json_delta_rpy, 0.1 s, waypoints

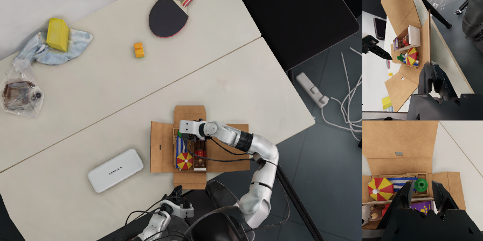R 338 -87 68, 37 54 -76, 82 -58 -1, 35. L 163 32 38, 34 -69 -64, -61 36 -71, 2. Camera 223 -8 1354, 12 -7 -99, -50 -87 0

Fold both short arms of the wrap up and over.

{"right": {"position": {"x": 33.5, "y": -53.7, "z": 19.9}, "rotation": {"roll": -3.8, "pitch": 2.3, "yaw": 2.5}, "grip": 0.51}, "left": {"position": {"x": 0.5, "y": 0.8, "z": -0.7}, "rotation": {"roll": -0.1, "pitch": 0.0, "yaw": -0.3}, "grip": 0.00}}
